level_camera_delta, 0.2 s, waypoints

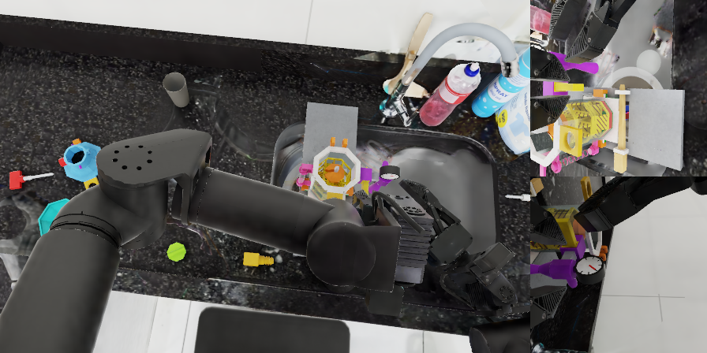R 258 758 211, -63 2 78, 78 -1 63, 48. L 195 721 190, 6 87 49, -99 1 10, 16. Camera 884, 0 95 31, 100 0 0

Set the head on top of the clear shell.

R562510496485491473501 L453474510495473485501
